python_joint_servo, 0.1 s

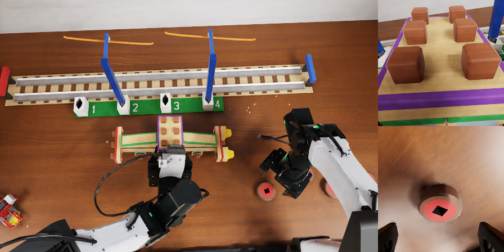R joints 2 85 49 -64 -10 47, 193 -213 65, -15 18 -97, -72 -69 -1, 70. L joints -58 83 22 28 -54 -21, 276 64 116, 94 0 -33, -3 -99 -10, 64. Camera 29 22 899, 37 -1 -93, -4 -100 0
right.servo_j([0.034, 1.476, 0.861, -1.108, -0.178, 0.823])
right.gripper.move(0.070)
left.servo_j([-1.010, 1.448, 0.378, 0.496, -0.946, -0.362])
left.gripper.move(0.064)

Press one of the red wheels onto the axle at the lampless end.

right.servo_j([0.039, 1.488, 0.849, -1.106, -0.190, 0.835])
left.servo_j([-1.013, 1.373, 0.429, 0.451, -0.998, -0.393])
left.gripper.move(0.023)
